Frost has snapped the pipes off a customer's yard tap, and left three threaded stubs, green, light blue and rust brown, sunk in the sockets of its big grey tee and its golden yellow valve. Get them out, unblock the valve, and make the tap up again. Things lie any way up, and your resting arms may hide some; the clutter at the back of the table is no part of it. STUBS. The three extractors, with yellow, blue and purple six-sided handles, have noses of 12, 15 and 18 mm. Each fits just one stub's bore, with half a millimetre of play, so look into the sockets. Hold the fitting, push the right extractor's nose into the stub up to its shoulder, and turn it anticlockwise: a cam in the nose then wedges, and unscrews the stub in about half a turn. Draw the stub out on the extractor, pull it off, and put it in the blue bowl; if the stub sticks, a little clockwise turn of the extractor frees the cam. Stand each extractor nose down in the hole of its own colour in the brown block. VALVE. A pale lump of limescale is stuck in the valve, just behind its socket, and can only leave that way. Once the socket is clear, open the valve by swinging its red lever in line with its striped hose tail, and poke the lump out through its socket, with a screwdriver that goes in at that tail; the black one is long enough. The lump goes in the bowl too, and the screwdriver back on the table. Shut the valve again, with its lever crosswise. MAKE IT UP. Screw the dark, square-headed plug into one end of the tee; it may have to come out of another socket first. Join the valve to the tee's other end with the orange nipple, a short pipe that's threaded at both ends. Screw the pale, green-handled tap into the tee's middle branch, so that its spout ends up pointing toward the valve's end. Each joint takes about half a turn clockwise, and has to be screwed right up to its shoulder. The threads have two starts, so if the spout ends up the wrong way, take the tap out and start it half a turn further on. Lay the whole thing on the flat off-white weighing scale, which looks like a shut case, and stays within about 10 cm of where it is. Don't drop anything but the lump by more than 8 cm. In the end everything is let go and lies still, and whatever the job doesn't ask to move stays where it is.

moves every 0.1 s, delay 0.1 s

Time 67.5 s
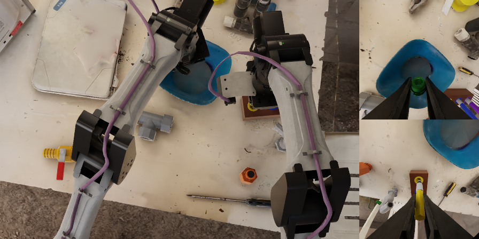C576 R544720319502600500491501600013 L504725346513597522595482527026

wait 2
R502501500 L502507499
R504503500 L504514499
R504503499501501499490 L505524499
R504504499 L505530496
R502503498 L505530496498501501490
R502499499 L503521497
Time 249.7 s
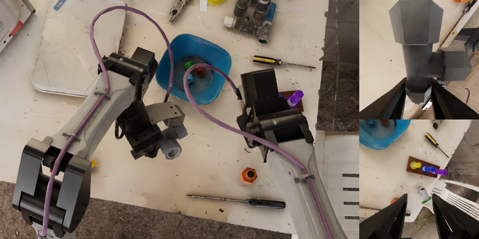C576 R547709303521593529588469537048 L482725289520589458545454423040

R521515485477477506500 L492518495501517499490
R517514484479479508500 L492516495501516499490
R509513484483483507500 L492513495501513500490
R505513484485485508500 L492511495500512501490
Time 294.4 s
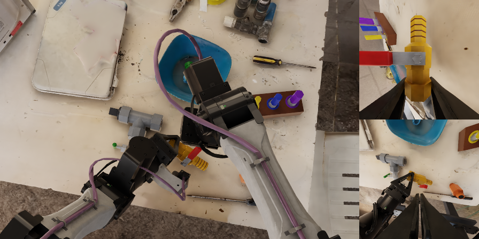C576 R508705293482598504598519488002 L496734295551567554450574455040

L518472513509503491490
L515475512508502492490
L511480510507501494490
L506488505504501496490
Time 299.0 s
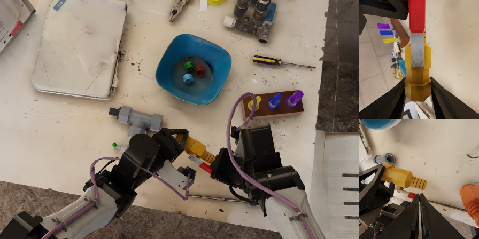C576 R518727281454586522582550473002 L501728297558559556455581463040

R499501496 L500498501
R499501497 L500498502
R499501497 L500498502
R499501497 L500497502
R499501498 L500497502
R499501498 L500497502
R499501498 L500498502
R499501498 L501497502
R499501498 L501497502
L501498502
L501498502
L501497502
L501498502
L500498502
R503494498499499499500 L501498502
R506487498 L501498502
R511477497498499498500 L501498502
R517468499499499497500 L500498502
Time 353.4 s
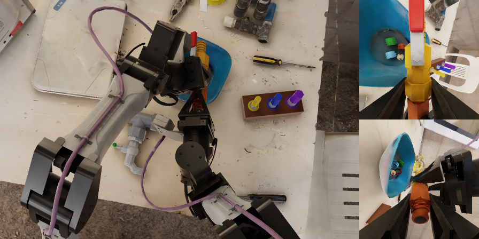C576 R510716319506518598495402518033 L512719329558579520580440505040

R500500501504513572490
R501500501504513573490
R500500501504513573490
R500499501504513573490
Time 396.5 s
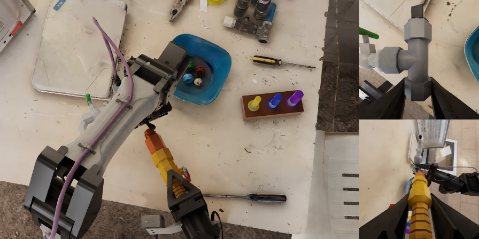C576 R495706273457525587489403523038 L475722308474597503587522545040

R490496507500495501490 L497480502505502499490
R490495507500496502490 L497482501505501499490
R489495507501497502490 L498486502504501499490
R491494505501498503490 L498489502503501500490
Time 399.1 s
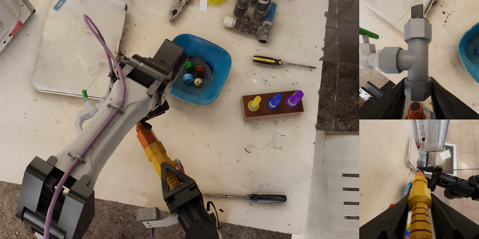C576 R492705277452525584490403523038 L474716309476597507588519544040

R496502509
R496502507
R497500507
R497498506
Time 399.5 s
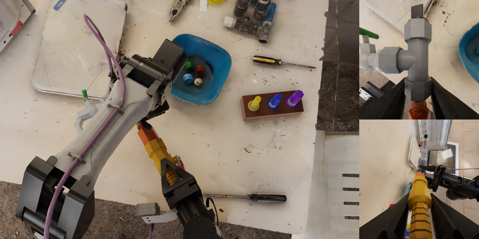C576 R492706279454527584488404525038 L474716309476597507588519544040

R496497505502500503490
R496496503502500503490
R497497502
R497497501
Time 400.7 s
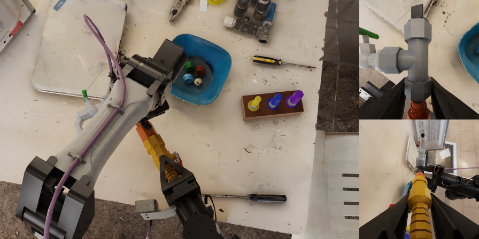C576 R491706280453524585491403523038 L474716309476597507588519544040

hold
R499500500
R498500501
R497500503
R498500504
R497501504
R497500503
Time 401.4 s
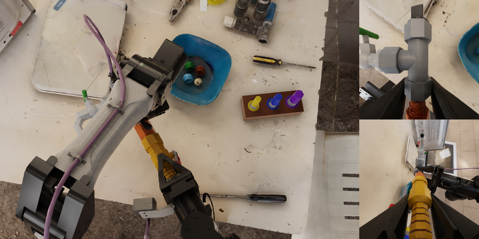C576 R490705281453524585491403523038 L474716309476597507588519544040

R496501503
R497500503
R497501504
R497501504
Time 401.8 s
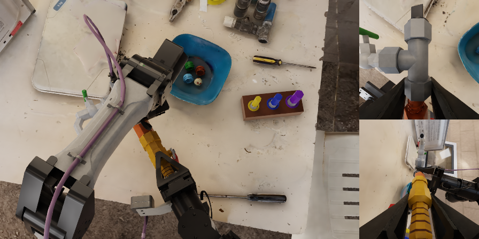C576 R489705282453524585491403523038 L474716309476597507588519544040

R497501505501500499490
R498501505502500498490
R498502505505498492490 L501500497
R498502505508497486490 L502501496
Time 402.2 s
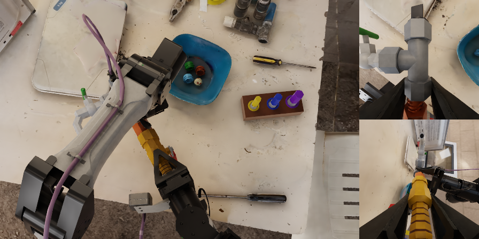C576 R488706283453524585491403522038 L473716310475596509587519545040

R498503505510495480490 L502501496
R498504505512494476490 L502501494497501499490
R498504505513494473490 L503501493497501498490
R498506506513494472490 L504501492496501498490
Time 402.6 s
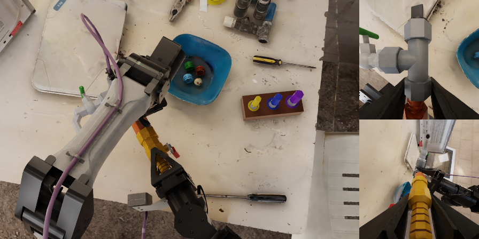C576 R487705285454523586475404512038 L473716311474596510587518546040

R499507506513494472490 L504501491496501498490
R499508506512494473490 L505501491496502498490
R499508505509495476490 L505502490495502498490
R499509504507496480490 L506502488495502498490
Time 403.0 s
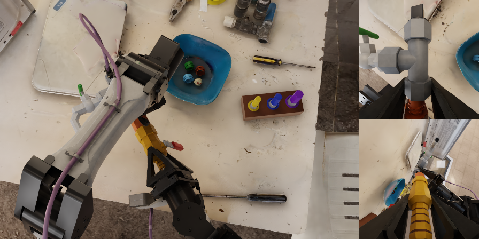C576 R487705286454522586455411498038 L472716312474596512587518547040

R500509503504497485490 L506502487494502498490
R500509503501498489490 L506502486494502498490
R500510502500498492490 L506502486494502498490
R501510502499499493490 L506502486494502498490
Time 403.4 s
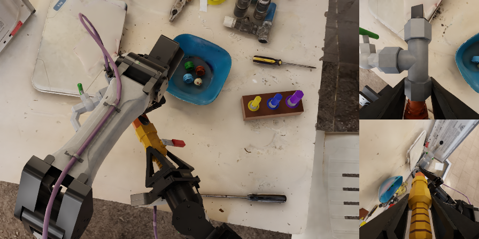C576 R487705286454522586446416492038 L472716313473596513587518547040

R501510502498499494490 L506502486494502498490
R501510502498499495490 L506502485493502498490
R500510502498499495490 L506502485493502498490
R500510502498499495490 L506502485493502498490
R500510502498499495490 L506502485493502498490
R500510502498499495490 L506502485493502498490
R500510502498499495490 L506502485493502498490
R500510502498499495490 L506502485493502498490
R500510502498499495490 L506502485493502498490
R503508498496500499490 L506502485493502498490
R505507493493502503490 L506502485493502498490
R508506487490503509490 L506502485493502498490
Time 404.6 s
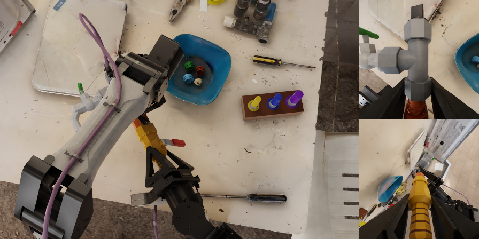C576 R487705287455521586446416492038 L472716313474596513587518547040

R512504482488504513490 L506502485493502498490
R515503479487505516490 L504502487494502499490
R516502478486506518490 L503501493497501500490
R516500478487507520490
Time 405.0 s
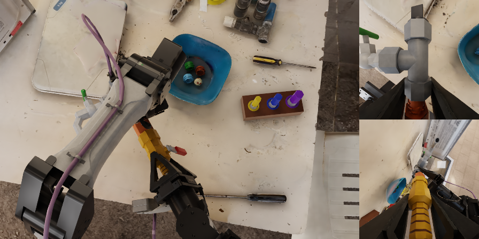C576 R489705282454524585458409502038 L474716308476597506588519544040

R516500479487507520490 L497500506
R514505484490506514490 L494500512505499501490
R513508485489505512490 L494500514506499501490
R513510486489505510490 L495500513506499501490
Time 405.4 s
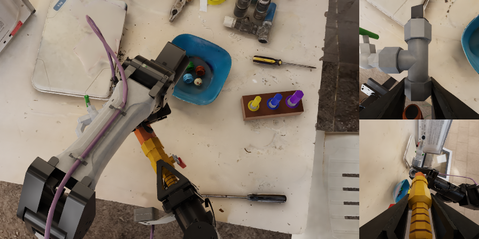C576 R491701278453521586478403512038 L475716306477597503588520542040

R513511486490504507490 L495500512505499502490
R510512491492503505490 L495500509504499502490
R508515496493503502490 L495500505503500502490
R506518499494503500490 L497500503
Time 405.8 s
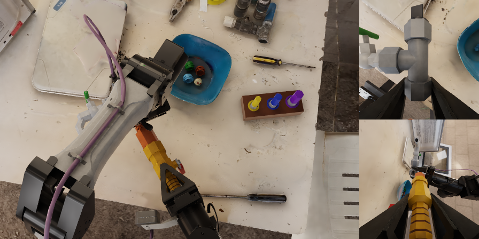C576 R492700276453521586489402518038 L475716308477597506588518544040

R504518502495502498490 L497500500
R504518502496502497490 L498500498
R503511502 L498500497
R502506502 L499500497
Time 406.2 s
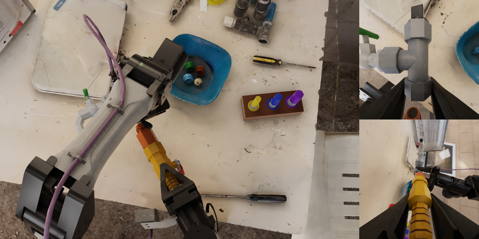C576 R492704276454525585489403523038 L474716309476597508588518544040

R502503502 L499500498
R502502502 L499499498
R502501501
hold
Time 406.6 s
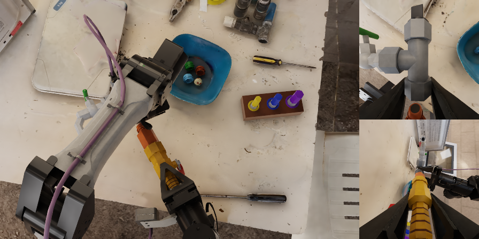C576 R492704276454525585489403523038 L474717309476597508588518544040

hold
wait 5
R499502502
R498503504
R497504506
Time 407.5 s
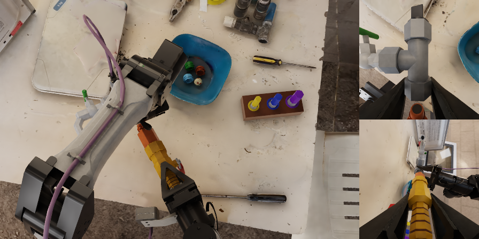C576 R492705277455525585489403523038 L474717309476597507588518544040

R495502507
R494498507
R493495507
R494493506
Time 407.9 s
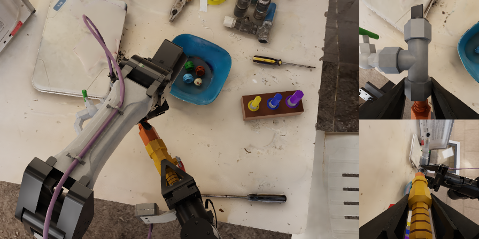C576 R492708279456527585488404525038 L474716309476597507588518544040

R495494504
R496495502
R496495501
R497496501
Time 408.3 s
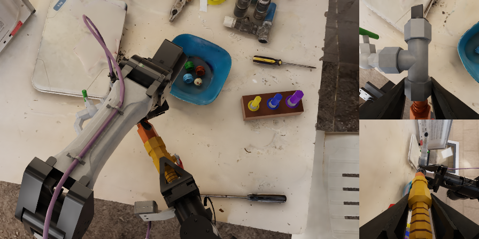C576 R491707279455526585489404524038 L474716309476597507588518544040

R497496501
R497496501
R498498501
hold
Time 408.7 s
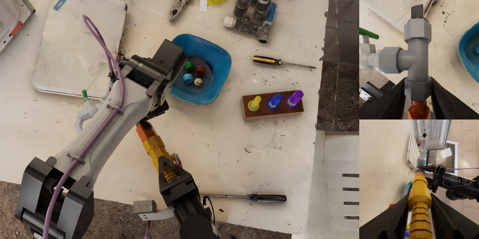C576 R490706280455525585490403523038 L474716309476597507588518544040

hold
hold
hold
hold
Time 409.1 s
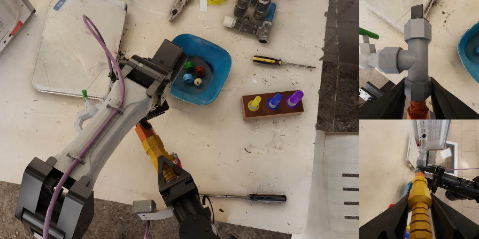C576 R490706280454525585489403523038 L474716309476597507588518544040

R499500501
R499500502
R498500503
R497499503500501501490
R497499504
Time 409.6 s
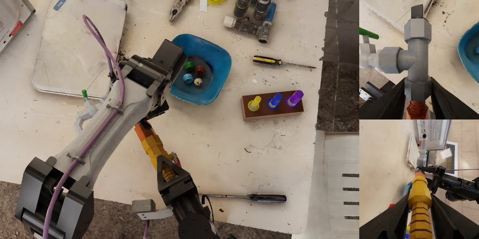C576 R490706280454526585489403523038 L474716309476597507588518544040

R497498505
R497497505
R497497505
R498497505
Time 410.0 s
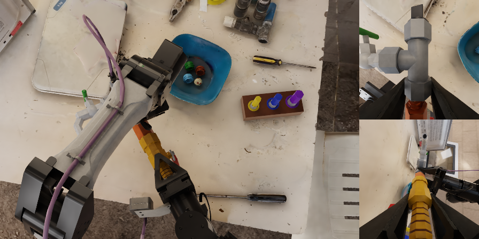C576 R488706281454526585489403523038 L474716309476597507588518544040

R498498505
R498499505501500500490
R497499505502499499490
R497499505505498492490
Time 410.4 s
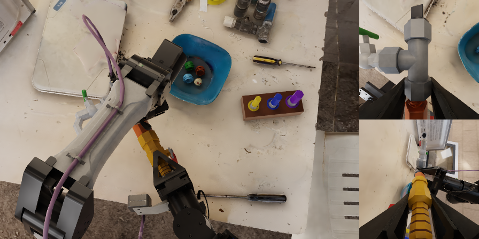C576 R488706283455526585488403523038 L474716309476597507588518544040

R497499505508496487490
R498499505510495482490
R498500505511494480490
R498500505512494477490 L502501500
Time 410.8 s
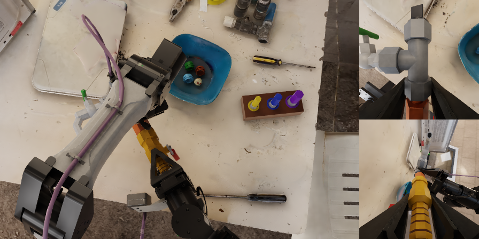C576 R487707284455526586476404516038 L474716309476597507588518544040

R497501505513493476490 L502501500
R498502504513494476490
R498502504512494476490
R499502503510495480490
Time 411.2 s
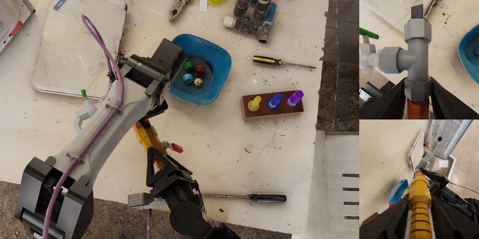C576 R487707286455525586455411503038 L473716309476597508588518544040

R499502503508496484490
R500502503505497489490 L502501498
R500502502503499493490 L502501497
R500502501501499496490 L501501497
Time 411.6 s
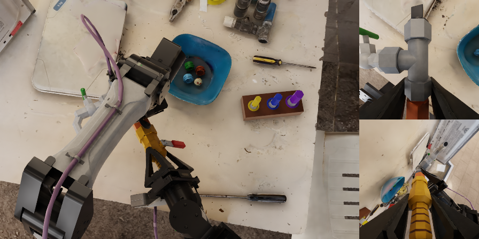C576 R487707286455525586443418494038 L473716310476597509588518545040

R500503501 L501501496
R499502501 L501501496
R500502501 L501501496
R500502501 L501501496
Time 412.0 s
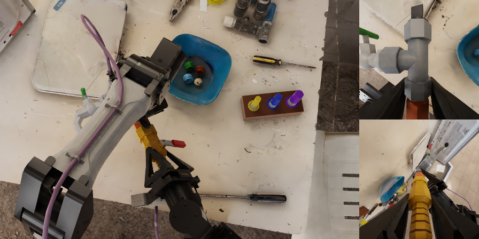C576 R487707286455525586441419493038 L473716310476597509588518545040

R500502501 L501501496
R500502501 L501501496
R500502501 L501500496
R500502500 L501501496
R500502500 L501501496
R500502500 L501501496
R500502500490505516490 L501501496
R500502500481509533490 L501501496
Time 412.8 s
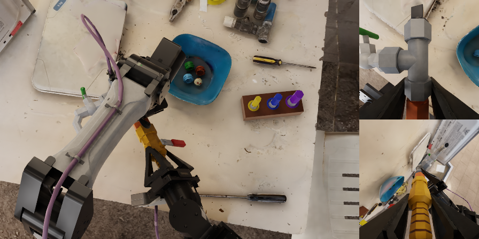C576 R486707287456525586442419494038 L473716310475596510588518545040

R500502500473513548490 L500500496
R500502500470516556490 L500500496
R500502500468517559490 L501501496
R500502500467517562490 L501500496
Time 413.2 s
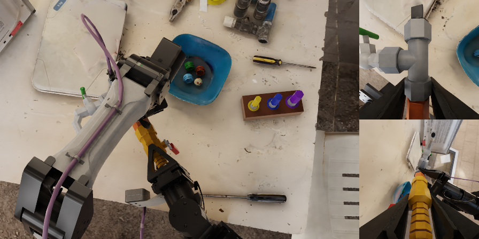C576 R486707287455525586479404517038 L473716310475596510588518544040

R500501500466517563490 L501501496
R500501500466518564490 L502501496
R501501499466518564490 L502501496
R500500499466518564490 L502501496
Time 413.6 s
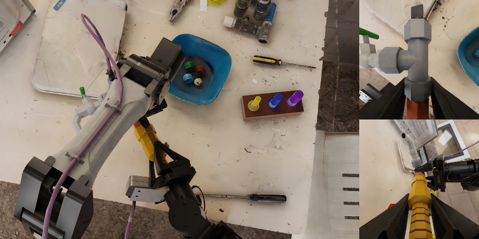C576 R486707287455525586537418544038 L473716310475596510588519544040

R500500499466518564490 L502501496
R500500499466518565490 L502501497
R500500500466518565490 L502501497499499498490
R501499500466519565490 L502501497500499497490
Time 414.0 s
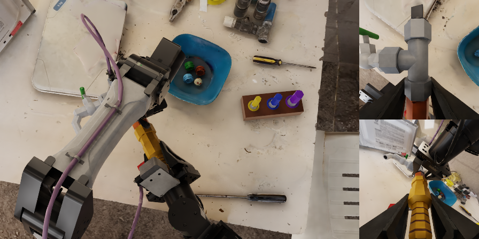C576 R485707287455525586580469551038 L473716310475596509588519544040

R501499499466519565490 L502501497501498495490
R501498499466519564490 L502500497503497492490
R501496500467519564490 L502497498505497489490
R501494501468520565490 L503494499507496488490
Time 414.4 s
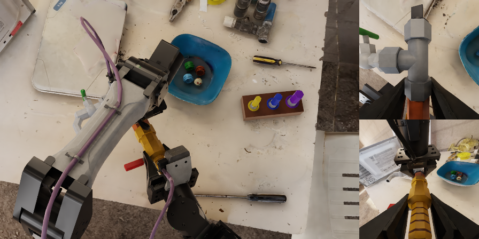C576 R485709287455527585587535535038 L473718310477597509588516545040

R502493502468521565490 L504493501507496487490
R503493503468521565490 L505493502507496487490
R504494503468522564490 L505494502507496487490
R504494503467522564490 L505494503508496487490
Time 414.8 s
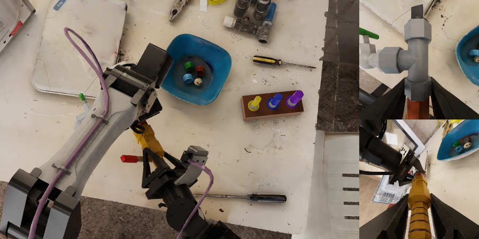C576 R485708286454527585554584503038 L472718309486598513587506548040

R504494504467522564490 L505494503508496487490
R505494505467522563490 L506493504509496486490
R506494505477518546490 L506493505507497489490
R506495504486513530490 L506493504505498491490
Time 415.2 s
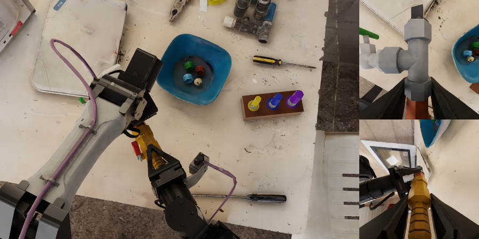C576 R484708286453527584499595469038 L472718309494598518586496551040

R507495505493510516490 L507493505504498493490
R508495505496508510490 L508493505504498493490
R507495505498507506490 L508493505504498494490
R507495505499507505490 L508493505504498494490
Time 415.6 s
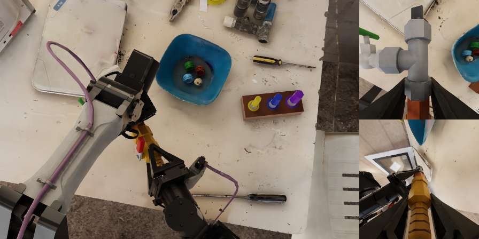C576 R484708286453527584482590461038 L472718308495598518586495550040

R508495505500507504490 L508493506504498493490
R507494505500506503490 L508493506504498493490
R508495505500506503490 L508493506504498494490
R508495505500506503490 L508493506504498494490
